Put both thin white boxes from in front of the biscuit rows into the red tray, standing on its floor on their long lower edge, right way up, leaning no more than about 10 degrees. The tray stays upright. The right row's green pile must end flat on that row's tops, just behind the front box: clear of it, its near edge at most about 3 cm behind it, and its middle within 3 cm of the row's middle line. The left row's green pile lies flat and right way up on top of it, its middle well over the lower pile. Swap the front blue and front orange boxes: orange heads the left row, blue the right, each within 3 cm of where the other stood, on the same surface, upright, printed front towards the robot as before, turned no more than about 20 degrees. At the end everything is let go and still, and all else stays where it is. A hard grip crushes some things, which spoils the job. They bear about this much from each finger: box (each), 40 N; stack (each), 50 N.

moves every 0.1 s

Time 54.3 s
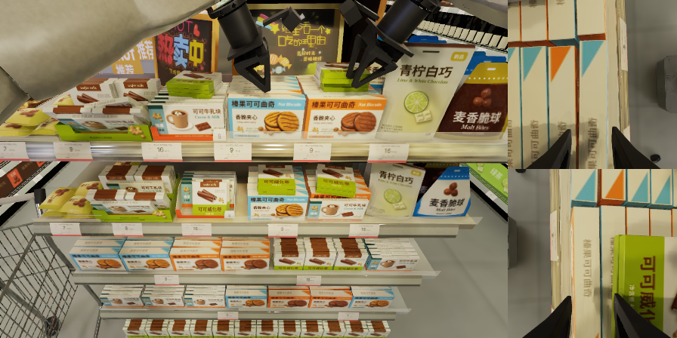C536 R551543379458589517501482598034e635528287 L507546379543590508496511401033e412533302 E500536

R499502514 Le499489497
R498503512 Le497487495
R498503506 L498495501
R498503501 L499491500
R498502496
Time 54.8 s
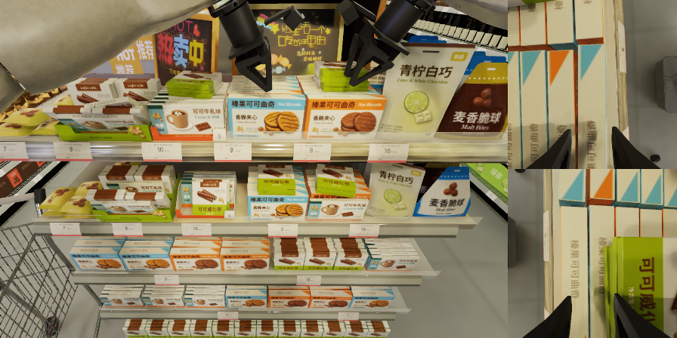C536 R551543382458589517501482598034e634528289 L508546379544590508495511401033e412530301 E500536

R499502492 L499504500
R499501492 L499504501
R501503495498500500500 L499502500
R500505496497500500500 Le498492496
R499506495496500500500 Le498491496
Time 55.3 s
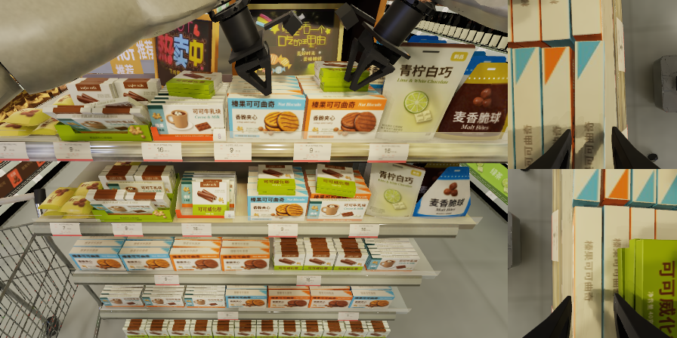C536 R550545379459590514500484599034e635528288 L508548379543590506495509401033e412529301 E500536

R499507495496501500500 L499498501
R498506496496501501500 L500498500
R498504498 L500502500
R498503499 L500503500
R499502500 L500503501
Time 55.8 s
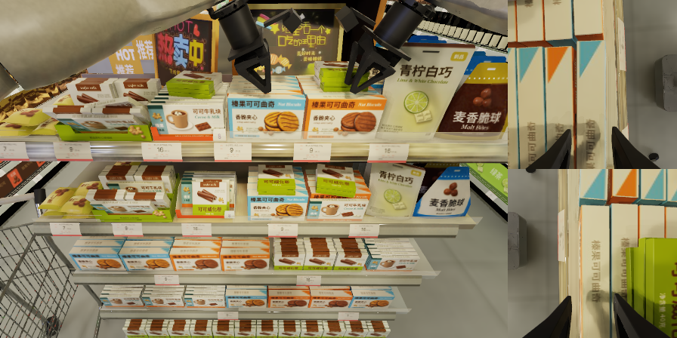C536 R550546378458590512501487599034e635529288 L508547379543590507495511401033e412528300 E500536

R499502500 L500502500
hold
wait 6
R500503501 L500504500
R499505501 L500507500
R499506501 L500509500
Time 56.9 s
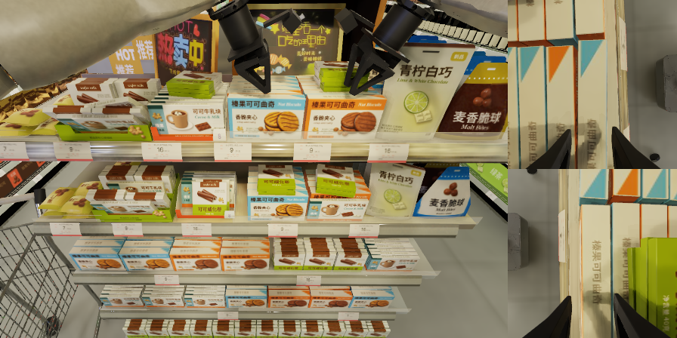C536 R550547378458590511501488599034e635529288 L507547379543590508496511401033e411528300 E500536

R499507502 L500510500
R499507502 L501512500
R498506501 L501511499
R498506500 L501510499
R498507500 L500511499
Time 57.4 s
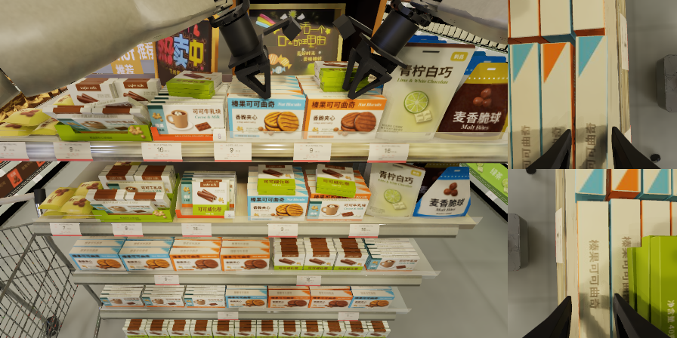C536 R550549378458590511502488599034e635530289 L508550379543590508495511401033e411529300 E500536

R499507500 L500510499
R499508499 L500510498
R499508500 L500510497
R500507500 L500509496
R501507498 L500511495
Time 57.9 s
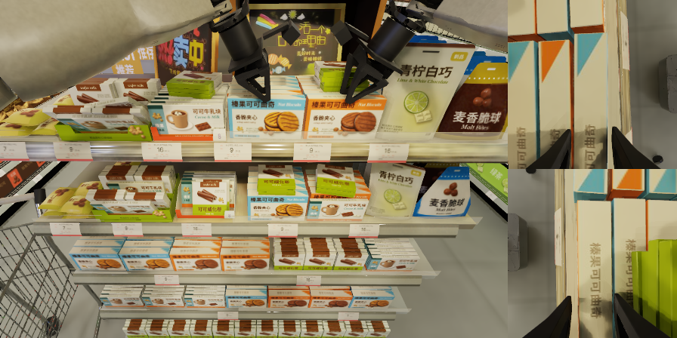C536 R549551378458590511502488599034e635531289 L508551379544589509495513401033e410530300 E500536

R500509497 L500514495
R501508497 L500513496
R500509496 L500513497498499501493
R500512495 L500513497498499501493
R500512496 L500513497498500501486
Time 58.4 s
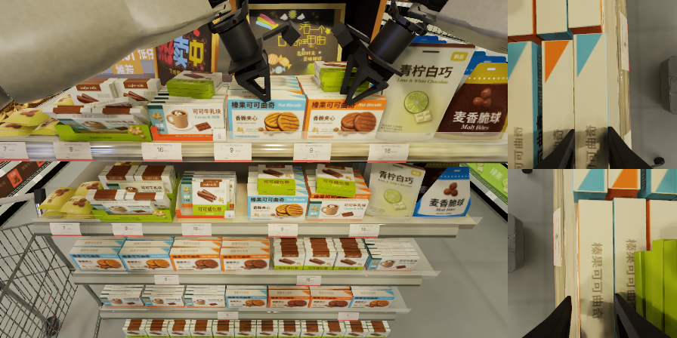C536 R549552378457589513502486599034e636532288 L508551378544589511496514401026e409531299 E500536

R500511497497499499493 L500513498498500501490
R501511497497499499493 L500513498498500501494
R501511497498499499486 L500512498498500501495
R500506500500500500490 L500512498498500501495
R500505500500500500494 L500512498498500501505
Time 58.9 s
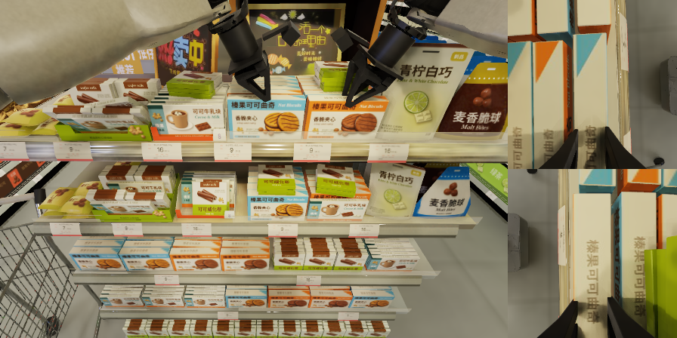C536 R550554377457590511501489599021e636533288 L508551378544589511496514401021e408531299 E500536

R500500500 L500500500500500500500
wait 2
R500500500500500500506
L500502500500500500514
L500502500500500500512
L500501500500500500507
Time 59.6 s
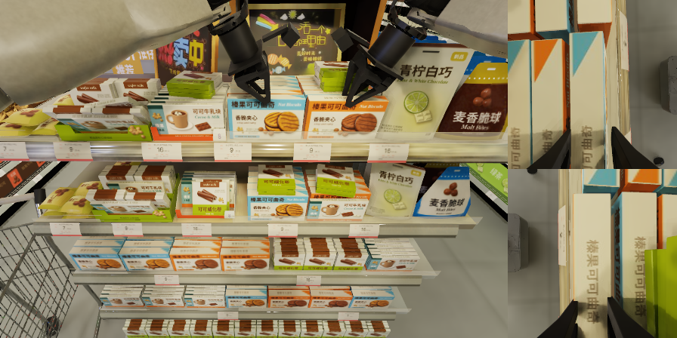C536 R550554377457590511501489599021e636533288 L507552378544589510496513401032e408531300 E500536

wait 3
L500503499499500500500
L500506499
L500505499
L500508499499500501500
L500510499498500501500
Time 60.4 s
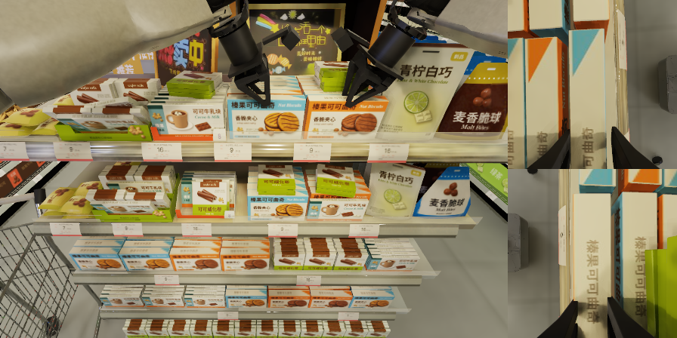C536 R550554377457590511501489599021e636533288 L507553378544589509496512401032e408531300 E500536

L500508499
L501505500499500501493
L500503500499500500493
L501502500500500500487
L501501500500500500490
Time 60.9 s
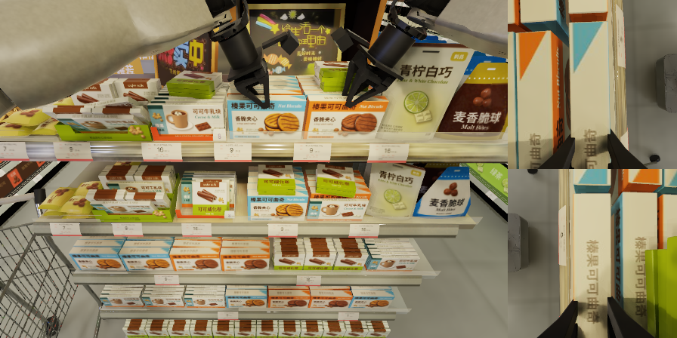C536 R550554377457590510501489599021e636533288 L507555377543590508496511401022e408532300 E500536

L501501500500500500494
L501501500500500500495
L501501500500500500495
L501501500500500500495
L501501500500500500505
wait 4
R500490498
R500478497
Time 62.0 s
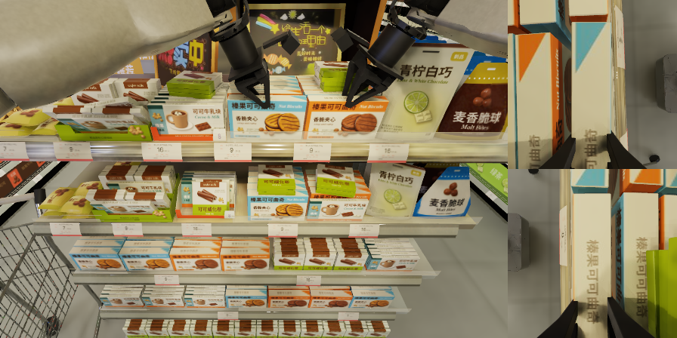C536 R550553376458590509501490600021e636532288 L507555377543590508495511401021e409532300 E500536

R500467495
R500458495
R500460496
R505474484 L501493498
R510486472 L501484495
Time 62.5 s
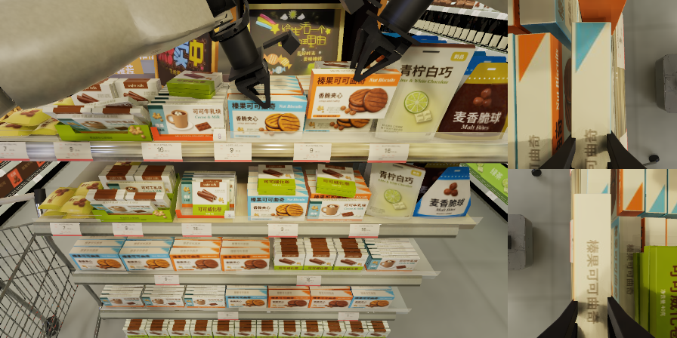C536 R549539371458590510500489599021e636526286 L507555377543590507496510401021e409531300 E500536

R513492468 L502480494
R525495478 L512477495
R533495483 L522475494
R534496486 L527478493
R536498491 L532486495499501500500
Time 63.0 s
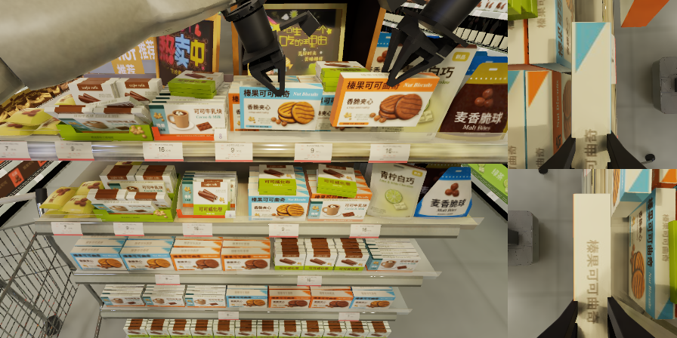C536 R559535361457590509499490599021e646525278 L514544374542590507497510401021e414524300 E500536

R538500494 L534493499
R537501496 L535498501499499500500
R538500496 L537499499
R539499496 L538498500499499499500e529492508
R538499496 L535499500e528492507
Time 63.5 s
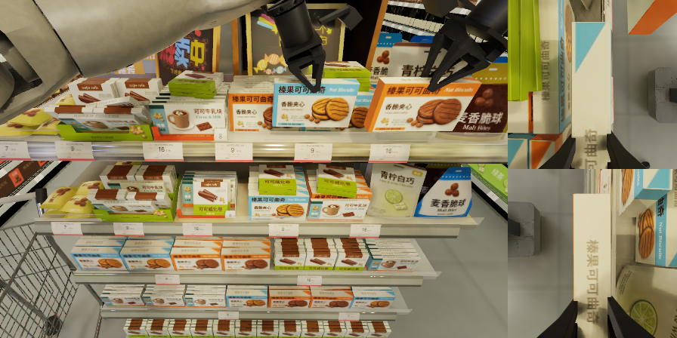C536 R576536359458590508498490599021e653528270 L531544374543590505498507400021e427522305 E500536

R539499496 L535498500499500500500
R537500496 L534497501
R533500496 L531497501500499500500
R524499498 L523498499
R512499499 L513505502
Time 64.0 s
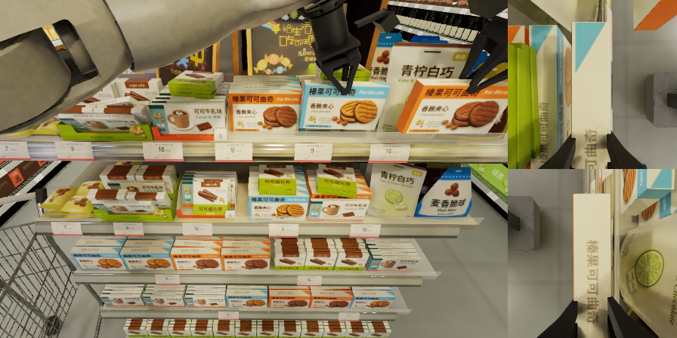C536 R590537357457590509499490599021e658530263 L545544374541591505499506400021e438520308 E500536

R505498500 L506510504
L503511505
L503512504e503502501
L503508503e503499500
L503504502
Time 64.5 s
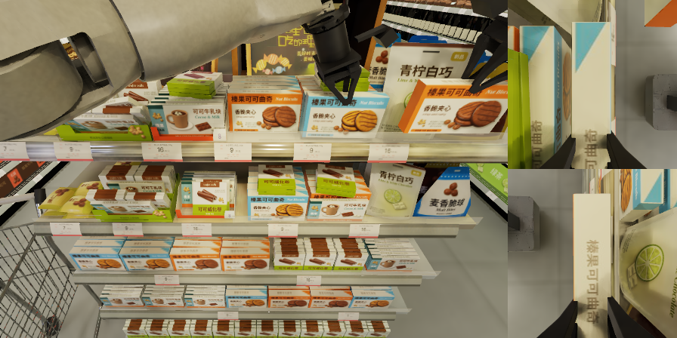C536 R593539356457590510501490599021e658533261 L549552375541591504499504400021e441524310 E500536

L503502502
L503503502500500499500
L503505503
L502504503
hold
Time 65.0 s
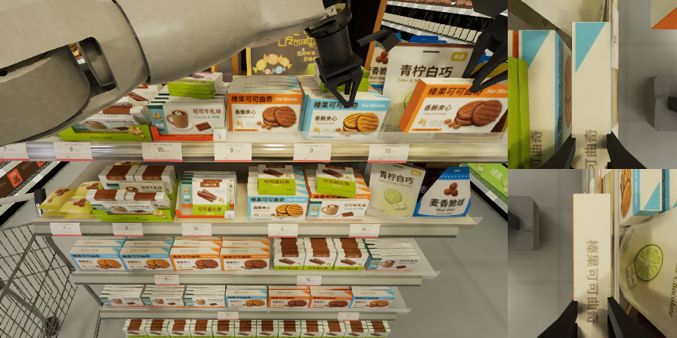C536 R593539356457590510501490599021e658533261 L550554376541591504499505400021e442525310 E500536

hold
L499498501
L499498501
hold
L499500502
L499503502500500498500
L499503502500500498514
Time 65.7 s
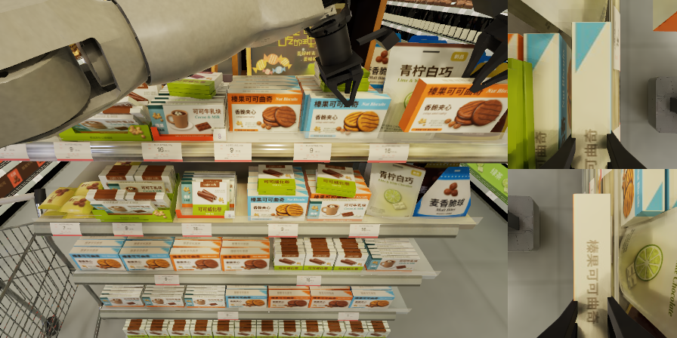C536 R593538356457590510501489599021e658533261 L550554376542590505499506400021e442526310 E500536

L498503500499500499512
L497504500499500500507
L499503500
L499503500
L499504500
L499497500
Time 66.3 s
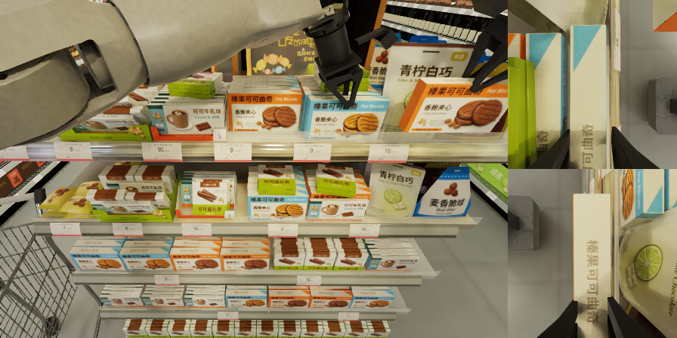C536 R593538356457590510501489599021e658533261 L550553376543590504499505400032e442526310 E500536

L499490501
L499484501
L501481501
L495475496
L489470491502501501500
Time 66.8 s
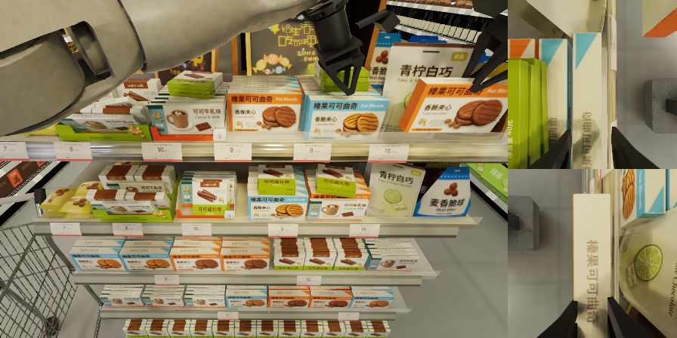C536 R593538356457590510501489599021e658533261 L549545376544590503498504400032e441522309 E500536

L486472492
L475481494
L467491494503499500500
L462497493
R485501501 L460496494502499500500
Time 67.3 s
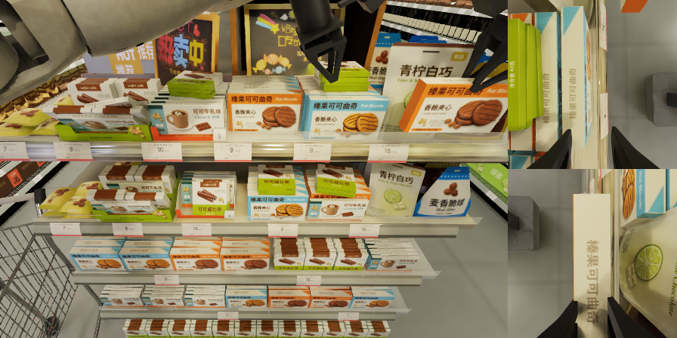C536 R593538356457590510501489599021e658533261 L538539371544590505497507400032e431518305 E500536

R470501502 L461496494
R461501502499500500500 L463494493503500500500
R457502501 L463494492
R459502502 L462495492502500500500
R462502502 L462495493502500500500
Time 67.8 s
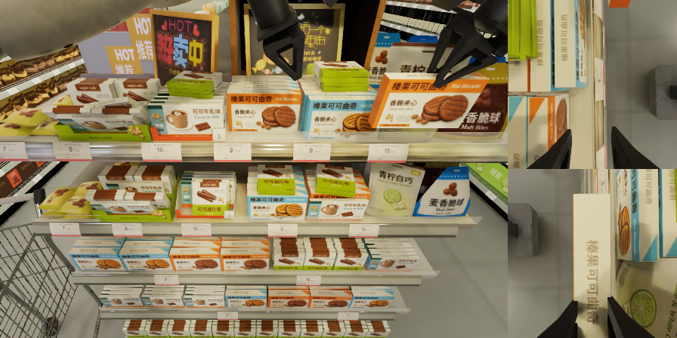C536 R578537358458590511502489599021e654530267 L520537368544589508498510401032e415518299 E500536

R461503502498500500500 L462495493503500501500
R460502502 L462495492
R460502502 L463495492502500500500
R461502501 L463494493503500500500
R461503501498500500500 L462496492
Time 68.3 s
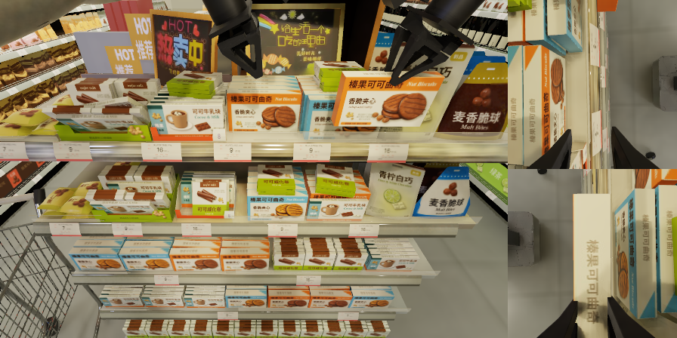C536 R558536359458590510502490600021e646526277 L501535364544589511497514401032e400519290 E500536

R462503501 L463496492502500500500
R460502502 L463495492
R461502502e479489516 L462495492503500500500
R462502502498500500500e479488515 L463495492
R463502502 L463495491
